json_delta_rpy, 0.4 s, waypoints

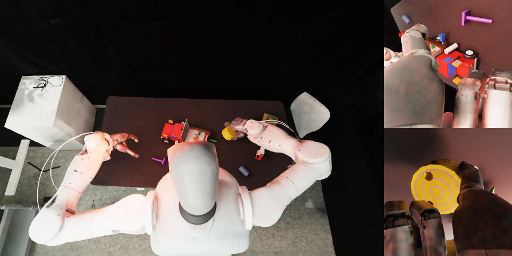R 437 -244 70, 2 5 -100, -95 -32 -3, 74, tips -63 -51 199, -64 -141 200, -28 -77 96, -8 -81 89, 9 -89 81. L 307 303 213, -37 -46 -80, 83 21 -51, 98, tips -67 38 195, -71 155 196, -29 79 95, -10 81 92, 9 88 82. Camera -14 21 1248, 38 -2 -92, -5 -100 0

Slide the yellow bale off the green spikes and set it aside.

{"right": {"position": {"x": 34.2, "y": 2.3, "z": -4.0}, "rotation": {"roll": -24.4, "pitch": -9.0, "yaw": 27.5}, "grip": 0.65, "thumb": {"thumb_x": -0.1, "thumb_y": 0.2, "thumb_z": 0.0}}, "left": {"position": {"x": 0.2, "y": 0.2, "z": -0.1}}}
